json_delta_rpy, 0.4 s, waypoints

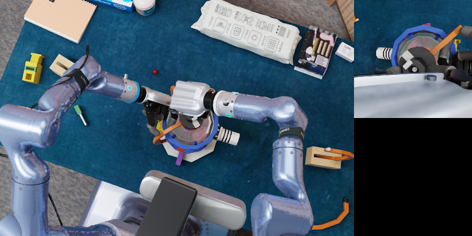R 409 5 289, -24 -22 -94, -11 97 -20, 40, tips -23 76 135, -29 134 134, -29 84 76, -47 87 73, -63 88 64. L 344 70 220, -79 -58 -19, 56 -56 -61, 22, tips 32 87 132, 37 128 130, 36 85 76, 53 87 71, 71 91 66. Camera 214 -22 1363, 16 6 -99, 35 -94 0

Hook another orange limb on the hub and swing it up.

{"right": {"position": {"x": 22.6, "y": 12.5, "z": 37.8}, "rotation": {"roll": 2.0, "pitch": -3.6, "yaw": -1.5}, "grip": 0.49, "thumb": {"thumb_x": 0.0, "thumb_y": 0.6, "thumb_z": -0.2}, "index": {"index_x": 0.0, "index_y": -0.7, "index_z": -0.1}}, "left": {"position": {"x": 10.0, "y": 40.6, "z": 19.8}, "rotation": {"roll": 0.7, "pitch": -3.8, "yaw": 1.7}, "grip": 0.29, "thumb": {"thumb_x": 0.0, "thumb_y": 0.3, "thumb_z": -0.1}, "index": {"index_x": 0.0, "index_y": -0.3, "index_z": -0.1}}}
